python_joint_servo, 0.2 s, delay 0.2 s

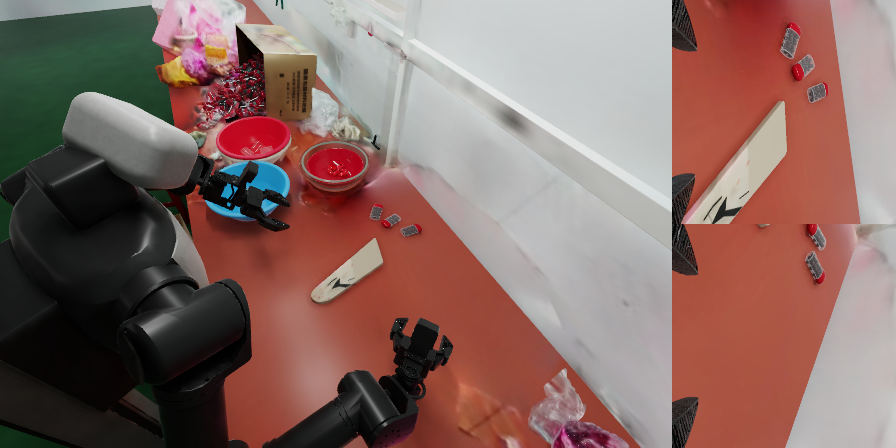R joints 18 -15 -28 -113 -8 32 37, 446 -414 123, 86 18 -48, 20 -98 -1, 92. L joints -15 58 -33 -124 54 37 2, 464 108 176, 59 -58 -56, -71 -71 0, 91. Camera -18 -500 966, 51 44 -73, 65 -76 0
right.servo_j([0.315, -0.264, -0.490, -1.975, -0.142, 0.553, 0.645])
right.gripper.move(0.092)
left.servo_j([-0.261, 1.004, -0.577, -2.164, 0.945, 0.649, 0.039])
left.gripper.move(0.091)

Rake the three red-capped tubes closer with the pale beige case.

right.servo_j([0.300, -0.205, -0.199, -1.997, -0.213, 0.591, 0.239])
left.gripper.move(0.092)
